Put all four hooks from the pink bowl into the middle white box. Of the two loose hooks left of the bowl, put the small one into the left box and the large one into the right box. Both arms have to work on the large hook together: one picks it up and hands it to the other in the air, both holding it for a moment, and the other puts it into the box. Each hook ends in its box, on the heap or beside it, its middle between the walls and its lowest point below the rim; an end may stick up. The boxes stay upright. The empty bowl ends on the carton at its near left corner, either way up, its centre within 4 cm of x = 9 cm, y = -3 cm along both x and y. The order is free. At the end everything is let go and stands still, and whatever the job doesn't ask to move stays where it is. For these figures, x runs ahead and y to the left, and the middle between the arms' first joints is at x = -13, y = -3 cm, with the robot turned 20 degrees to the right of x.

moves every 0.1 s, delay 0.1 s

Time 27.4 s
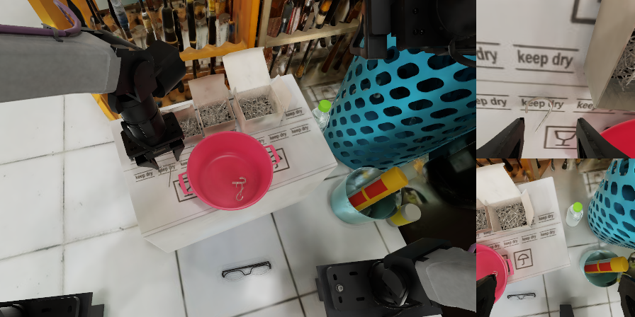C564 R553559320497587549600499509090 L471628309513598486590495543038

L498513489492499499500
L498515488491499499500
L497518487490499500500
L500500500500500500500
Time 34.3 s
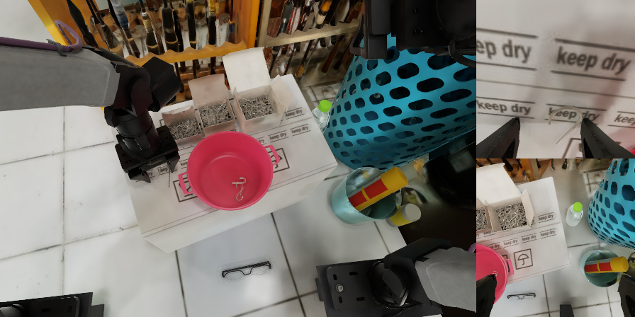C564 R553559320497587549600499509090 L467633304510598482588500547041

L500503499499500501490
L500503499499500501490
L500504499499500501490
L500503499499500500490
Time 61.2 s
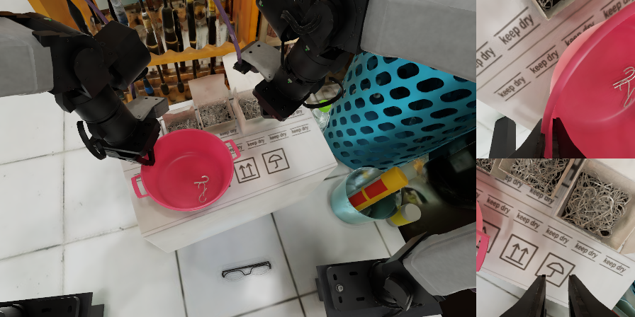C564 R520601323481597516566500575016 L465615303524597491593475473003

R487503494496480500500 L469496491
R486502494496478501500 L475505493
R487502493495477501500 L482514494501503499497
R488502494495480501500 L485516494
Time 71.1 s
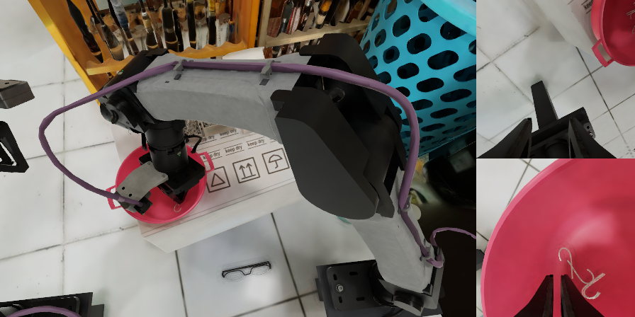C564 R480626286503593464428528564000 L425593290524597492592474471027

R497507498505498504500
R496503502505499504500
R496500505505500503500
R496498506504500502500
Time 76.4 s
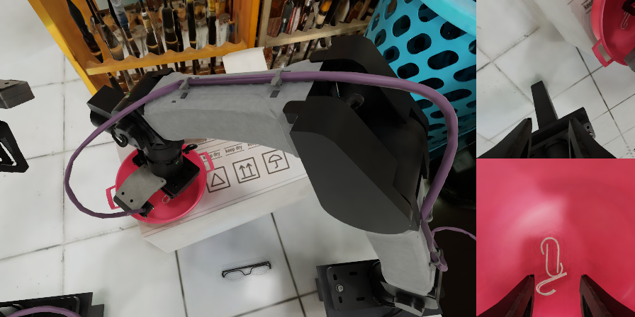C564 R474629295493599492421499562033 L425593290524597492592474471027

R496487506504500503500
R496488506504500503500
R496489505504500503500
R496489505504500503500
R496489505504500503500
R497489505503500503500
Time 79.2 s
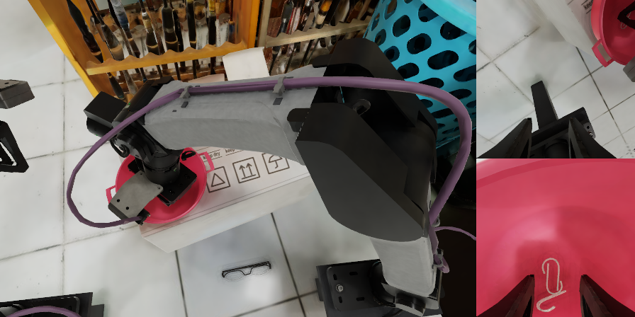C564 R472630291488599490420497561033 L425593290524597492592474471027

R502517496497502497500
R503519496497502496500
R503519496497501496500
R504520496496501496500
R504520496496501496500
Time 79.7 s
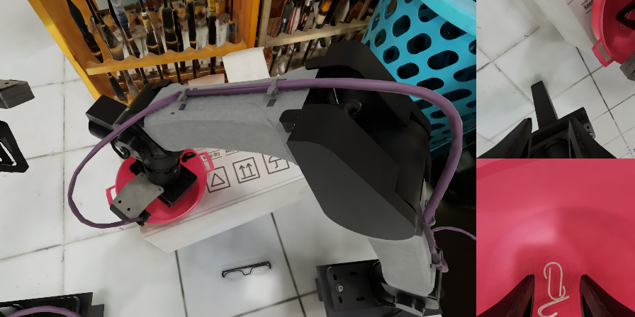C564 R473632291490599489421499561033 L425593290524597492592474471027

R504520496496501496500
R505522495496501495500
R506524495496501495500
R506527494496501494500
R507529494495501493500
R508531494495501493500
R500500500500500500500
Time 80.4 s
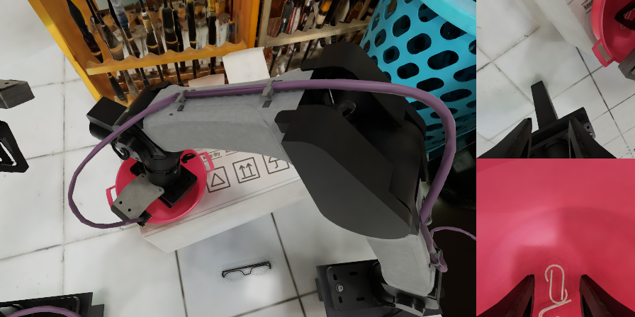C564 R473633291491599489421500561033 L425593290524597492592474471027

hold
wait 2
R500502500500500500495
R500502500500500500495
R500502500500500500493
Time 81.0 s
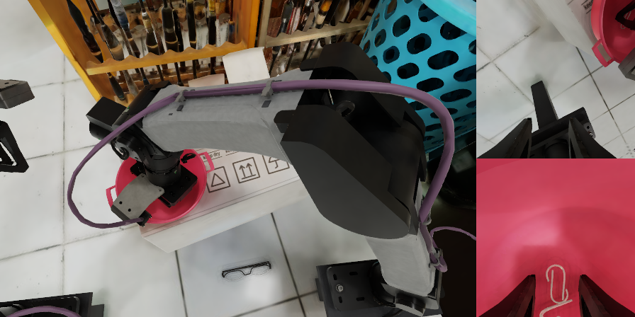C564 R473633291491599488421500561029 L425593290524597492592474471027

R499502501500500500493
R499502501500500500493
R499502501500500500493
R499502501500500500493
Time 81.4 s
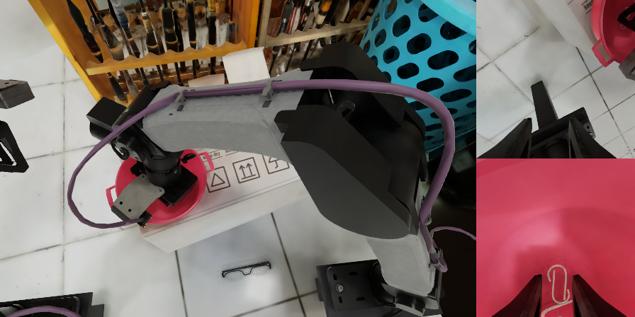C564 R473633291491599488421500561019 L425593290524597492592474471027

R499502501500500500493
R499502501500500500494
R499502501500500500495
R500502501500500500495
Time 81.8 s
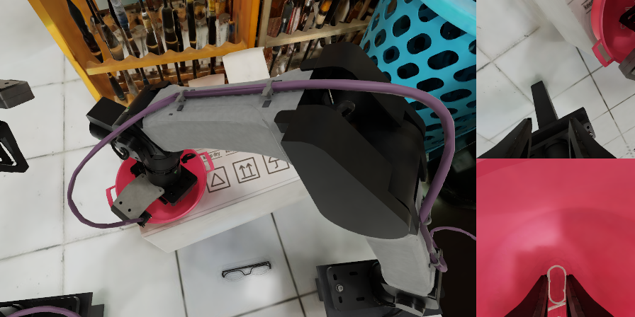C564 R473633291491599488421500561011 L425593290524597492592474471027

R499501501500500500495
R499501501500500500495
R500501501500500500495
R500501501500500500507
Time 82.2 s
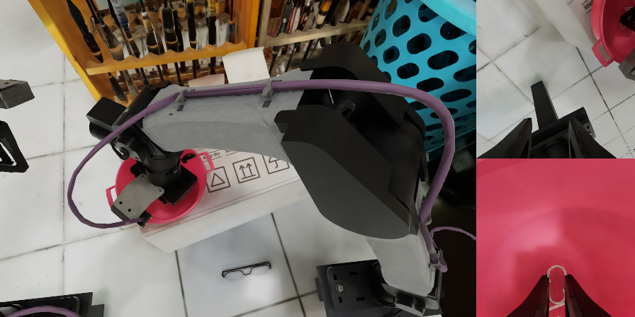C564 R473633291491599488421500561011 L425593290524597492592474471027

R500502501
R500501501
R500501501
R500502500
R500501501
R500501501
R500501501
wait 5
R499491501500503500500
R499480502500505500500
R499480502500505500500
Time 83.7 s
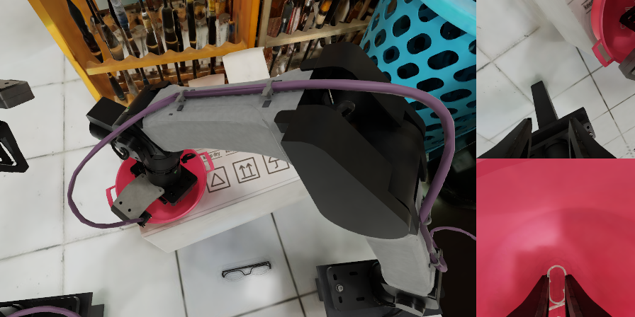C564 R473632291491599488421500561011 L425593290524597492592474471027

R499482502500504500500
R501486500500503500500
R501487500
R501487500
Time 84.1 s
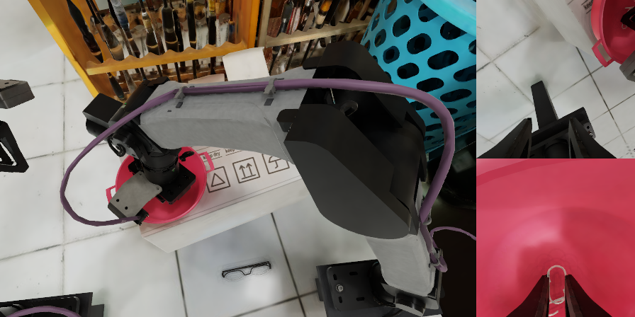C564 R472631291491599488422500562011 L425593290524597492592474471027

R501487500
R500487500
R500487500
R500487500
R500487500
R500487501
R500487501
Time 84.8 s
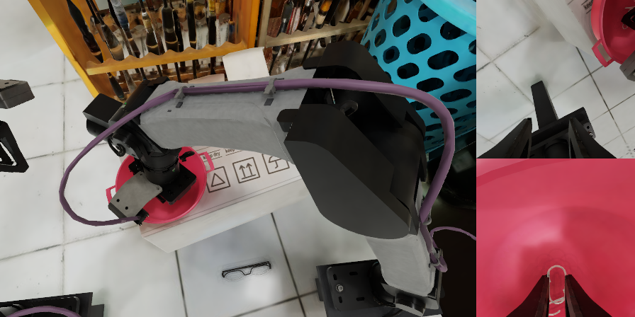C564 R473631291492599488422501563011 L425593290524597492592474471027

R499488501
R499490501
R498491501
R498491501
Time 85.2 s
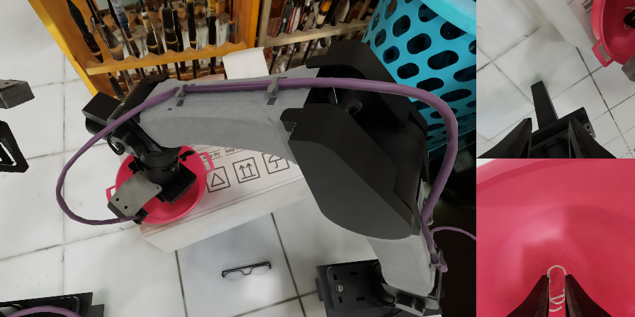C564 R473630291492599488423501563011 L425593290524597492592474471027

R498492501
R499493501
R499494501
R499494501
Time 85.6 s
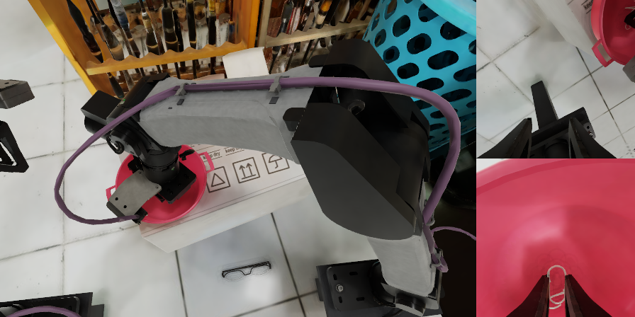C564 R473629291491599488423501563011 L425593290524597492592474471027

R499495501
R499495501
R499495501
R499495501
R499495500
R499495501
R499496500
R500498500
hold
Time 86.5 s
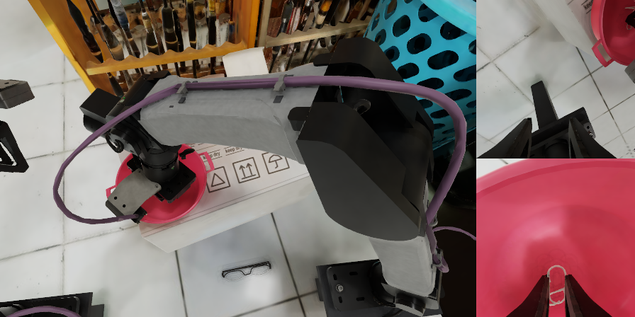C564 R472628291491599489423500564011 L425593290524597492592474471027

hold
R499490501500508500500
R499481503500516500500
R500474505500523500500
R501471507501526500500
R505473510500528500500
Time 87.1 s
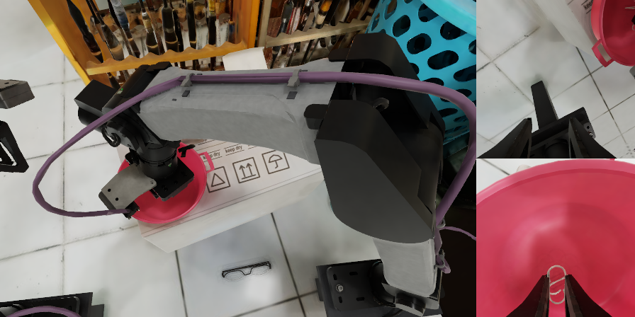C564 R472622292488599490434499576011 L425593290524597492592474471027

R509477513500528499500
R513483518500529499500
R514486521500529499500
R515491522500529499500
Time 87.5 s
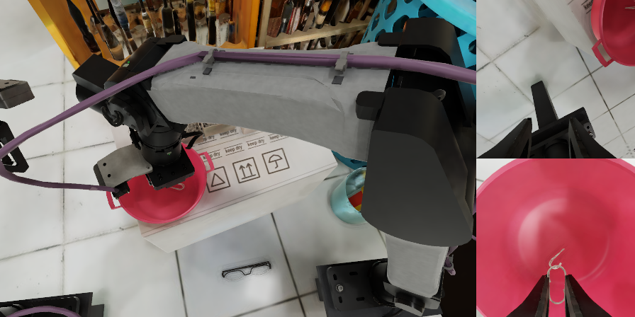C564 R474614296485599494457499590011 L425593290524597492592474471027

R517495523500529499500
R519501522499528498500
R520505522499528498500
R519506523500528499500
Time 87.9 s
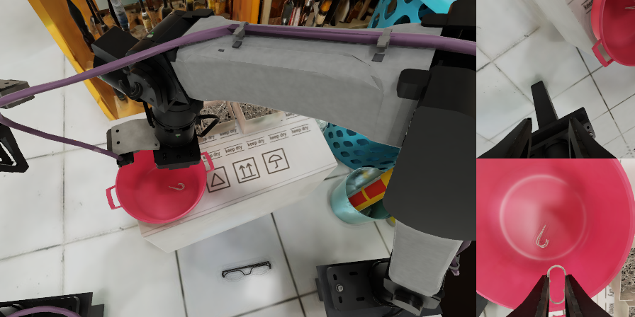C564 R479611303485599498484500599011 L425593290524597492592474471027

R518506523500528499500
R516504524501528500500
R515504525502528501500
R516504525502528501500
